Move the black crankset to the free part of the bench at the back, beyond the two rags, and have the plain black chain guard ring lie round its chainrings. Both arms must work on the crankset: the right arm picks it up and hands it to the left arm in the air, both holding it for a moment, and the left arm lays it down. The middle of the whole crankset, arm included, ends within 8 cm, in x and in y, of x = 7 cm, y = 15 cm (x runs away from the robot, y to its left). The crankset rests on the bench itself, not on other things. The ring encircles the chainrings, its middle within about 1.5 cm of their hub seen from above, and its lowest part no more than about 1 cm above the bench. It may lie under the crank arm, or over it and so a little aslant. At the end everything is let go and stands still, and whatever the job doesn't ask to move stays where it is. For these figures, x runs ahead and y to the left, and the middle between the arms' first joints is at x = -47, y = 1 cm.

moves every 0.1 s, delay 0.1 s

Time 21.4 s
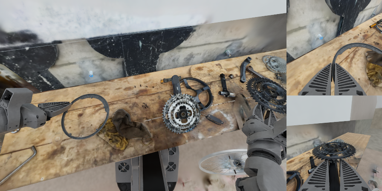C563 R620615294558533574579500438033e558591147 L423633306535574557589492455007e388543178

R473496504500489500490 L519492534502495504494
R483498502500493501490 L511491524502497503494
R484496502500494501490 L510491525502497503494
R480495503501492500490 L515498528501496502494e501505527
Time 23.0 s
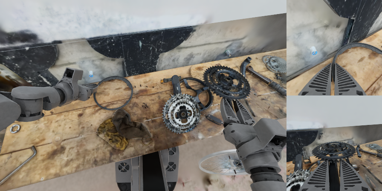C563 R583608299513533594599500486033e577583135 L443648337520575563595500469007e392559211

R470493505501488500490 L498505506
R477494504500491500490 L497505504
R477494504500490500490 L497501504501500500524
R470492506501487500490 L497499503501500501524
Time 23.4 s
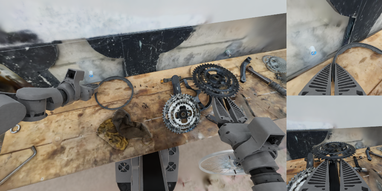C563 R574607300502533594600500498033e582583135 L443649338521575563595500469009e393560211

R476493504501491500490 L496499503501499501519
R477493504501491500490 L497497503
R469493505500487500490 L498496502
R476494504500490501490 L499497501
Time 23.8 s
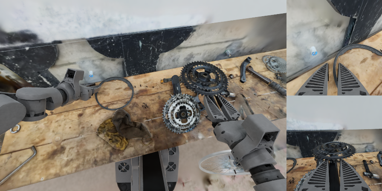C563 R564605302487532594599500513033e587584138 L442649338520575564595501470029e393560211

R481495504501493500490 L501485497500500500505
R479496505501491500490 L503471494500500500505
R475497505500490500490 L502468493
R477498505500490500490 L509473488499501501518
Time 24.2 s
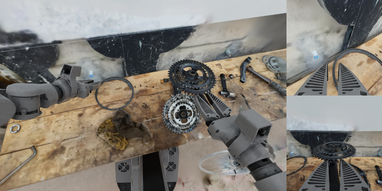C563 R555604303475532592597500526033e591587142 L443640338520574564595500470033e392558210

R476498505501490500490 L515475484499500501517e499502493
R476499506501490499490 L519476482500500501510e500504494
R485498504501494500490 L515488487
R484499503501494499490 L514487488499501500517
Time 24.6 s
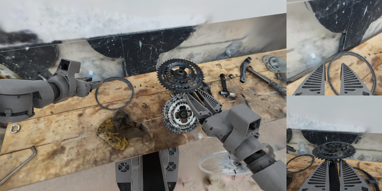C563 R546604304464531588592498538033e596590149 L448630333519574564595501470049e391557208

R479501504502493497490 L516479485499500500517
R474500505503491495490 L519472485501500500510
R485499504503494497490 L512482491e496487500
R485499504503495497490 L512484490500501501517e496483502
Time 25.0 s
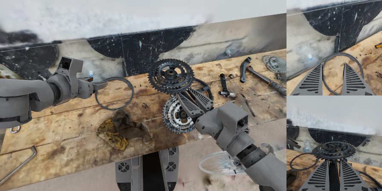C563 R539605306457531585588492547033e601592155 L455621327520574564595500469065e391555207

R480501505503493497490 L515478487500500501517
R476501506503491496490 L518471487501500500510
R486499505503495497490 L511480493
R484500505503495497490 L511480494501500501517e498483504
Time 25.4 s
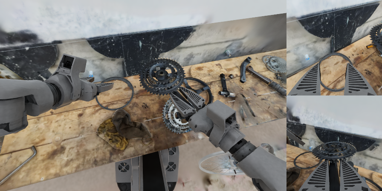C563 R531606307451531582583486555033e605593161 L461614321520575563595500469081e389549209

R479503507503492496490 L518476490501499500517e497476508
R478502507503491496490 L516472492502499500510
R475502509505491495490 L518476495499505501511
R469505510506489494490 L523478497497510501510
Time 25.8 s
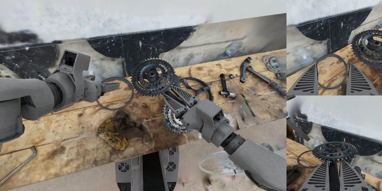C563 R522609308444531577575479563033e608595168 L470608315522577560594499466100e389543212

R481501507504492496490 L511477506500506501506
R485499509504494496490 L509482509500507500509e502488514
R480502508503493496490 L512492506497511500508e503489519
R479501507503492496490 L510488510498510500505
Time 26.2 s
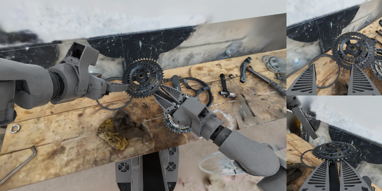C563 R513612310437532571565472570033e610596177 L477604315530579553589497454112e390539219

R490497507503496497490 L504488510500505500500
R491498505502496498490 L505492507499504500508
R490500504502496498490 L506497504498505500508e503490512
R490500505502496498490 L507494505499506500505e502487511
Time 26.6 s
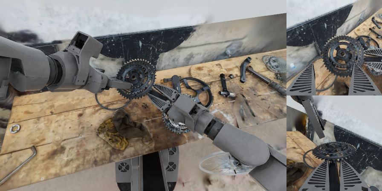C563 R509613311434533568559467574033e611597183 L480603316535581547584494446118e391538225

R491498505502497499490 L501491509500504500500
R493498504e496503506 L501494507500503500500
R494498503502498500490 L502497505
R494498502501498500490 L502499503499502501500e501491506
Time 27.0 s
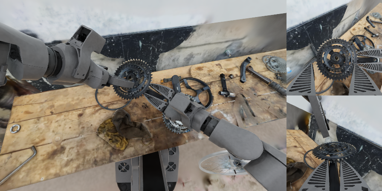C563 R506614312432533566556465575033e611597186 L482600318538581545581494442119e392535228

R494498502501498499490 L501499503499502501500e501489506
R495499503 L499492508501502500500
R497501503500499499490 L499496506
R498500502 L499499503
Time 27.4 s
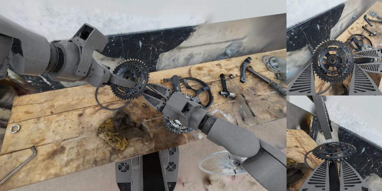C563 R504614313431533565554463576033e611598188 L483600318539582542579493439119e393533230

L498499503e500495501
L498499503e500495500
L498497505
L499498503
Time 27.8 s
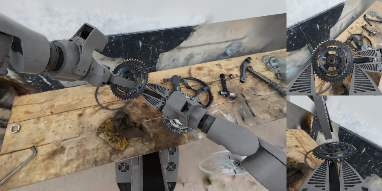C563 R504614313431533564554463576033e611598189 L482600318539582542579493439119e393533230

L499499502
hold
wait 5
L504509506499501500500
L507517510499502499500
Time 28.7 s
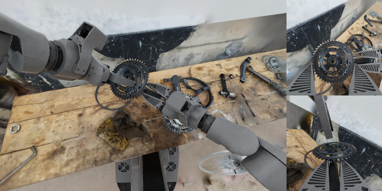C563 R504614313431533564554463576033e611598189 L482601319539582542579493440119e393533230

L508518508498502499500
L507517504497501499500e504499508
L505514504e502493506
L502503510
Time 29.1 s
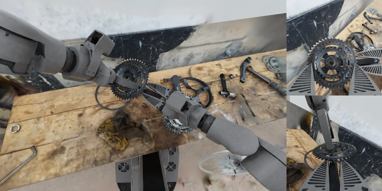C563 R504614313431533565554463576033e611598189 L485608321541583539578491438119e395536234

L502504508500500499500
L502505504
L502506501499501500495e500493502
L501507500499500500495e500491501
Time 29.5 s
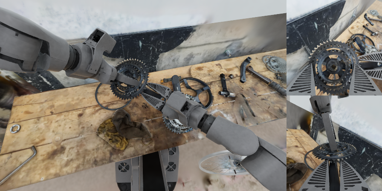C563 R504614313431533565554463576033e611598189 L486610324542582539578490438118e395535235

L500498506
L501501503
L502504501
L502504500
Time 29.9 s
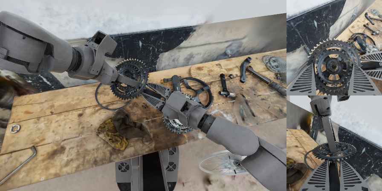C563 R504614313431533565554463576033e611598189 L487611325541582539578490438114e395533236

L501503499500501500460e500495501
L501502500500500500460e500494500
L500497502501500500460
L500498501500500500460
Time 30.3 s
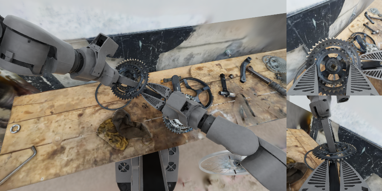C563 R504614313431533565554463576033e611598189 L487613325542582539577490438096e396532236

L500499501500500500460
hold
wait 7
R500500499500499500527
R500500500500499500527
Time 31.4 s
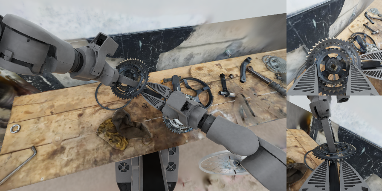C563 R504614313431533565554463576034e611598189 L487612325542582539577490437097e396532236

R500500500500500500526
R501501501500501500506
hold
hold
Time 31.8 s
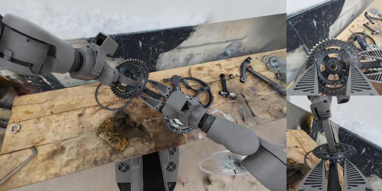C563 R504613313431533564554463576059e611597189 L487612325541582539578491438096e396532236

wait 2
R513500491
R524499482
R517503483
R516502480
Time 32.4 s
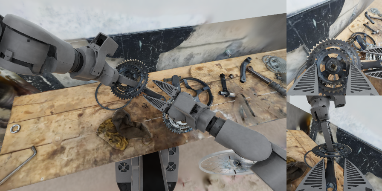C563 R509611310431532565554463575060e614595184 L487612325541582539578490438096e396532236

R523492480
R522494476 Le499493500
R521495474 L491504506e499493499
R523492474 L482504515500499500490
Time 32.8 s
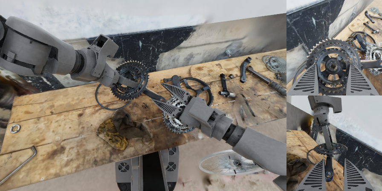C563 R520606303432531566555462575060e620588173 L487613325542582538577490437096e396531236

R523492472 L475511519499497501490
R513499481 L485510509
R513498481 L490510502496495502490
R521489481 L490513499493492502490
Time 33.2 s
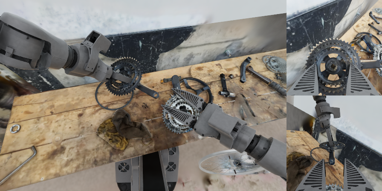C563 R527601296431532565554462575060e621581163 L480616330539583539580490441096e396531237

R523489475 L488513501492491503490
R514497483 L493507501495495502490
R504503492 L492508501494493502490e506491510
R501502498 L488514498490488503490e509490515
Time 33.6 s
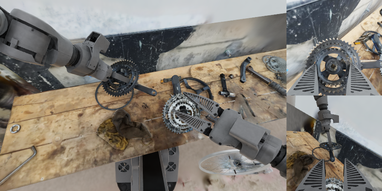C563 R533598290431533565554463576060e620577155 L476621329533588534586487451096e399531242

L484509505491485504490
L486509508491485503490
L487514503489486503490
L486513503489486504490
